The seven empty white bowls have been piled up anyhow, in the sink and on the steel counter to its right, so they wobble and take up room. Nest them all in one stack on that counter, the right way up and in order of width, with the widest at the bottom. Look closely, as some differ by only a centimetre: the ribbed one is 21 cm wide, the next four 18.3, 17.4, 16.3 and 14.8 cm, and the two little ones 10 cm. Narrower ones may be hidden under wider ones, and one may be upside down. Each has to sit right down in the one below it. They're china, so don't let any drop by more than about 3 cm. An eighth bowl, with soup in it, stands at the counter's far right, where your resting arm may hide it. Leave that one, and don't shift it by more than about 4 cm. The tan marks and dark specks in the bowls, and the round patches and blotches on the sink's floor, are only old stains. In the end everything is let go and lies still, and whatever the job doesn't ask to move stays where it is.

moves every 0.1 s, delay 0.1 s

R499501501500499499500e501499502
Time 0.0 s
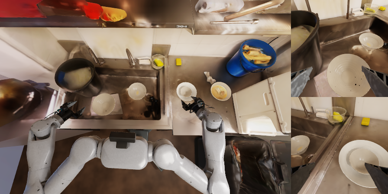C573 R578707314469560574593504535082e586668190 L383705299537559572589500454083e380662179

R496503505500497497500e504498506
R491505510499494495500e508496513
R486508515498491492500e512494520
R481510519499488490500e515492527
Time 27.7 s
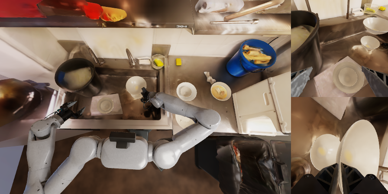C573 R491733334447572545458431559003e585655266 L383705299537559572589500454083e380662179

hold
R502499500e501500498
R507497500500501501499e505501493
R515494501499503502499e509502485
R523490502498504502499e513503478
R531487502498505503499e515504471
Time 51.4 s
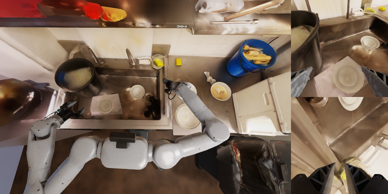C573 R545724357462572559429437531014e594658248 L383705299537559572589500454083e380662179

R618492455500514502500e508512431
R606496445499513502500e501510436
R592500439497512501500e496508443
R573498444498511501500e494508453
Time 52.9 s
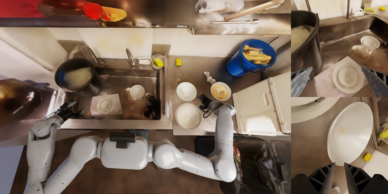C573 R608722323475572565441436549014e595664210 L383705299537559572589500454083e380662179

R499515500
R498515501
R497515502
R496515502
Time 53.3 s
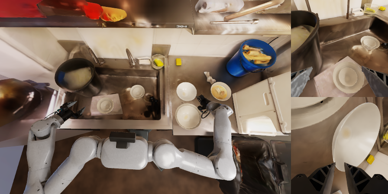C573 R607727324475572565441436549014e595664211 L383705299537559572589500454083e380662179

R496514502
R495514503
R494513504
R495509503
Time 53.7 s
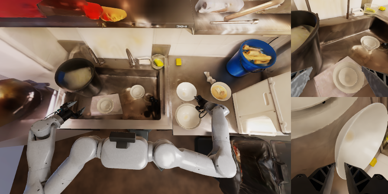C573 R605732325476572565441436549014e596664213 L383705299537559572589500454083e380662179

R498505501
R499502501
R500501500500500500486
R500501500500500500486
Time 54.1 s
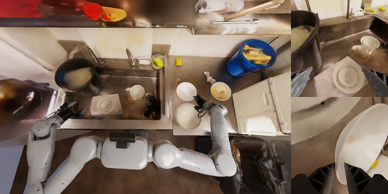C573 R604734326475572564441436549009e596664214 L383705299537559572589500454083e380662179

hold
hold
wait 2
R500495500
R500489500
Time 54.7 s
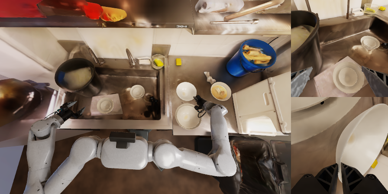C573 R604734326475572564441436549003e596664214 L383705299537559572589500454083e380662179

R500485500
R500482501
R500481502
R499481501
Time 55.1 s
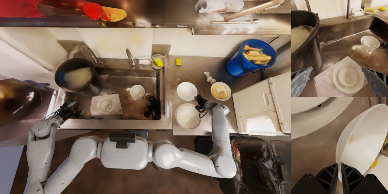C573 R605730325476573563441437550003e596664212 L383705299537559572589500454083e380662179

R499480501
R499480501e499495496
R499482501e499494497
R499487497
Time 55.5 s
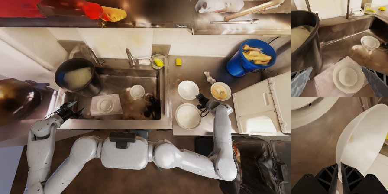C573 R604723325475573564441436550003e595663211 L383705299537559572589500454083e380662179

R499486495
R499483495
R499483496
R499482496
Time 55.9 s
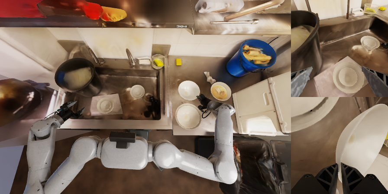C573 R604719322476573563441437550003e595662208 L383705299537559572589500454083e380662179

R498482496
R499485497
R499486496
R498486494
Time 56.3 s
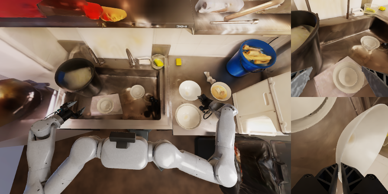C573 R604714320475573563441437550003e594662206 L383705299537559572589500454083e380662179

R498485493
R498484492e497492490
R499484492e497491491
R499490492
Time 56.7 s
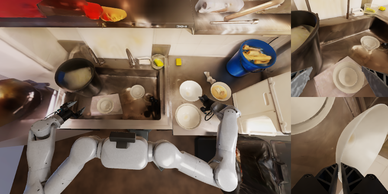C573 R603708317475573564441436549003e593661203 L383705299537559572589500454083e380662179

R499490492
R498487492
R499487493
R499492497
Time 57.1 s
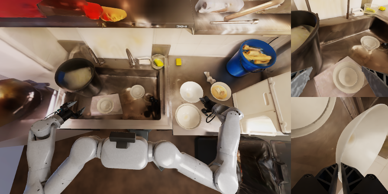C573 R603705314475573564441436550003e592660200 L383705299537559572589500454083e380662179

R499496500
R499497501
R500497501
R500497501
R499498501
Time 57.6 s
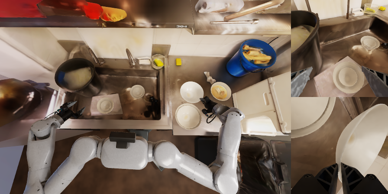C573 R603704313476573564441436550003e591660199 L383705299537559572589500454083e380662179

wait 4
R501500496e498500496
R503502484500502499499e493500485
R506506469499505499499e485501472
R507509455498508499499e477501461
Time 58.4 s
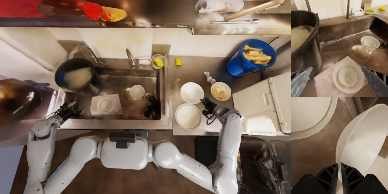C573 R603704309477573565441437550003e589660195 L383705299537559572589500454083e380662179

R505510447498510499499e468501454
R500511442499511499499e460502451
R495511442499511499499e454502452
R490510446499511500499e451502458
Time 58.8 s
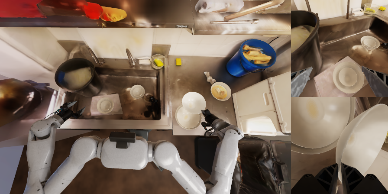C573 R604708289487574566447439559003e577660178 L383705299537559572589500454083e380662179

R487508454500511500499e452502465
R486507463500509501499e456503473
R487506472500507501499e465502481
R492504483500504500499e478501489
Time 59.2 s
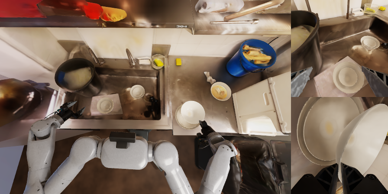C573 R599710272495574567455439565003e560661164 L383705299537559572589500454083e380662179

R497502493e491501496
R499501498
hold
hold
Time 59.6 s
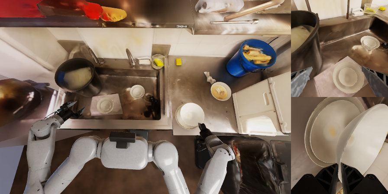C573 R598711269497574567457439566003e555661162 L383705299537559572589500454083e380662179

hold
R499507500
R500513500
R499514501e502499501
R500509501e502491501
R500511499
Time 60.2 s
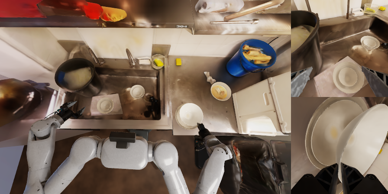C573 R597715269497574567456438566003e555663162 L383705299537559572589500454083e380662179

R501514499
R500515500
R500514501e504495501
R500509501e504488502
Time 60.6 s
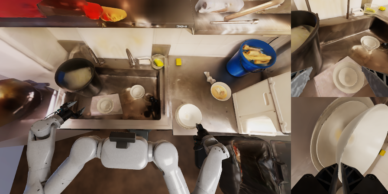C573 R597720269497574567456439566003e556663162 L383705299537559572589500454083e380662179

R500512498
R501514499
R500510500
R500508501e504493502
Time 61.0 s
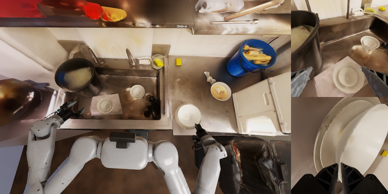C573 R597725269496575566457439566003e557661163 L383705299537559572589500454083e380662179

R501510500e505491502
R500509497
R500504499
R500500501499501500514
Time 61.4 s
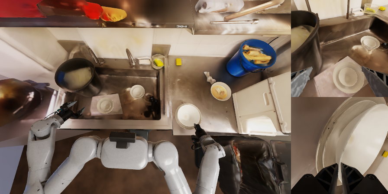C573 R597728269496574567457439566003e558660163 L383705299537559572589500454083e380662179

R500499502499501500513
R499499501500499500509
hold
R502496497
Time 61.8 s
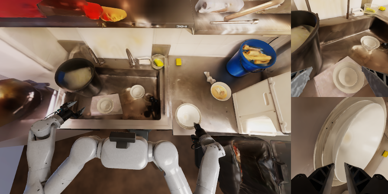C573 R597727269496574567457438566014e558659163 L383705299537559572589500454083e380662179

R505491494
R507489491e497482500
R507490492e498479500
R504491493
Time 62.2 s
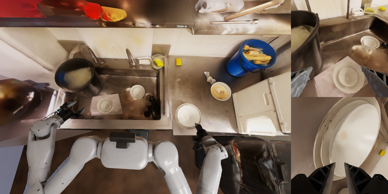C573 R598723268496574568457438565015e557656163 L383705299537559572589500454083e380662179

R501488496
R500487497
R500487498e497480502
R500487498e498477503
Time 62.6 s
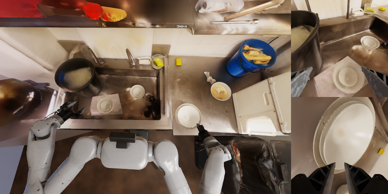C573 R598718267496574568457438565015e556651163 L383705299537559572589500454083e380662179

R500488496
R500487497
R500492498
R497494499
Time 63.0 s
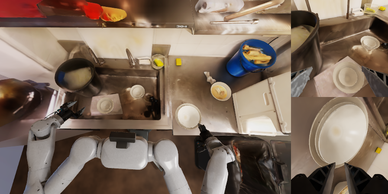C573 R598712267496574567457438566015e555644164 L383705299537559572589500454083e380662179

R493492501e495481503
R491491501e493478504
R491492499
R491491500
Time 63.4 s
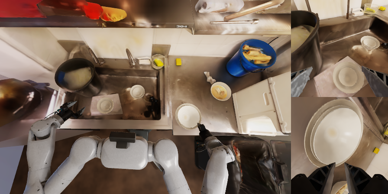C573 R595709268496574567457438566015e553639165 L383705299537559572589500454083e380662179

R491490501
R491490501
R495494500
R495495500e494486504
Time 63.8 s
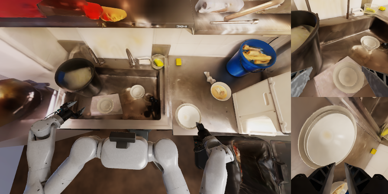C573 R591704268496574567457438566015e549635165 L383705299537559572589500454083e380662179

R492493502e492483505
R490493501
R492494500
R497497499
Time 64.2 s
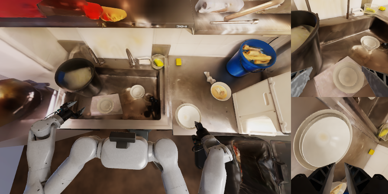C573 R587701269496574567457438566015e547630166 L383705299537559572589500454083e380662179

hold
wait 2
R500501500e501499501
R499502503500500501500e505500501
R498503507501499503500e510503502
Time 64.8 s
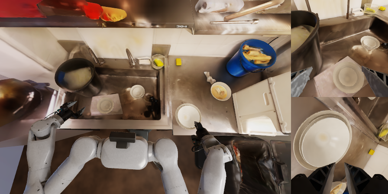C573 R587701269496574567457438566015e547630166 L383705299537559572589500454083e380662179

R497505512502498504500e516505503
R495506516503498505500e520508504
R493507520503498507500e524510506
R492508523503497508500e529512508
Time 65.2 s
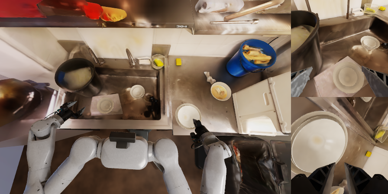C573 R585703275490572569460434563015e553632168 L383705299537559572589500454083e380662179

R489509526504496509500e532514511
R486510530504495510500e535516514
R483511533504495511500e538518518
R479513535503494512500e539520523
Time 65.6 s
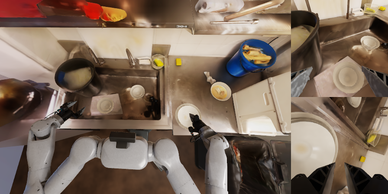C573 R580706285477566571466426558015e565637173 L383705299537559572589500454083e380662179

R475514537502493513500e540522527
R472514540502493513500e540523532
R467514541501492512500e538523537
R462514541500491512500e536524543
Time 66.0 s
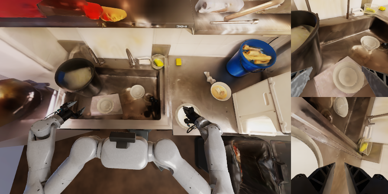C573 R570712300460559570475419553015e580646184 L383705299537559572589500454083e380662179

R456514542500490512500e533524548
R451514541499490512500e529524553
R446514539497489511500e525523558
R442514537496488510500e520521563
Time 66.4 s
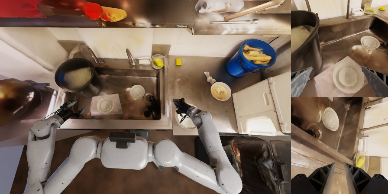C573 R553717316442551563483416552015e593655204 L383705299537559572589500454083e380662179

R437513535496487509500e514519566
R433513531495487507500e507517568
R429513527495487505500e500515569
R426513522495486504500e493512570
